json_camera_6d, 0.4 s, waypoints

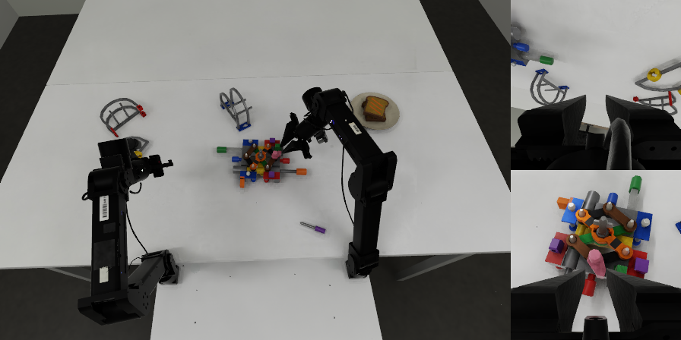R 94 -73 964, -60 50 62, -20 -85 49, 24. L -293 -16 857, 14 -19 97, -97 15 17, 25. Camera 908, -2 -49 -87
{"right": {"position": [0.094, -0.073, 0.964], "rotation": [-0.773, -0.166, -0.612, -0.204, -0.849, 0.487], "gripper": 0.024}, "left": {"position": [-0.293, -0.016, 0.857], "rotation": [0.178, 0.970, 0.167, -0.974, 0.149, 0.169], "gripper": 0.025}}

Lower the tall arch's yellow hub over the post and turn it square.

{"right": {"position": [0.092, -0.074, 0.959], "rotation": [-0.761, -0.176, -0.624, -0.203, -0.850, 0.486], "gripper": 0.024}, "left": {"position": [-0.293, -0.016, 0.857], "rotation": [0.178, 0.970, 0.167, -0.974, 0.149, 0.168], "gripper": 0.026}}
